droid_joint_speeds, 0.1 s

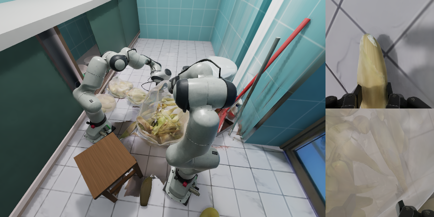R joints 27 4 1 -132 -1 149 -64, 506 -109 197, 20 11 -97, 98 5 20, 62. L joints -11 41 -14 -98 47 127 -29, 645 219 53, 17 41 -90, -38 -81 -44, 37. Camera -287 -389 983, 58 34 -74, 51 -86 0

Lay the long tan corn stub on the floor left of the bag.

[0.02, 0.61, 0.05, 0.54, -0.18, -0.08, -0.46, 0.30, 0.00, -0.01, 0.00, -0.01, 0.02, 0.01, 0.00, 1.00]
